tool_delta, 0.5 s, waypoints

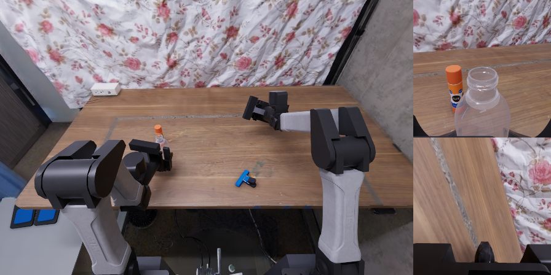R 267 563 684, -12 49 87, 32 -81 50, 26. L -180 591 475, 22 15 96, 97 0 -23, 56. Camera 637, -2 73 69, 100 2 0

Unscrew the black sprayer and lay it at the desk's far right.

R485486520499497501484 L498495508502503500484
